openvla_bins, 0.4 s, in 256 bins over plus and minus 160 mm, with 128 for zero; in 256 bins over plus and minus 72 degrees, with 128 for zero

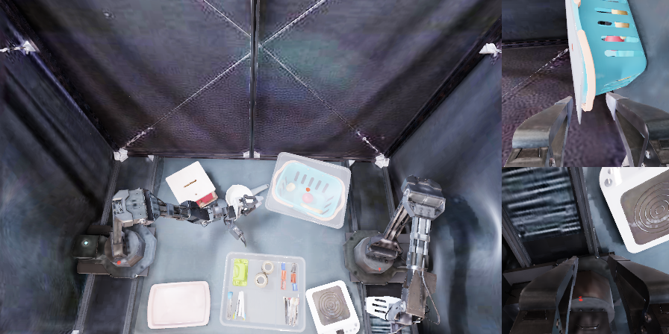R 415 453 991, -1 43 90, -98 -18 8, 30. L 34 132 1182, 95 -19 24, -13 47 88, 36. Camera 1250, 1 -44 -90

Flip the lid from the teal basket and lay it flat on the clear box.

128 128 127 128 128 128 119 150 123 133 129 132 125 151
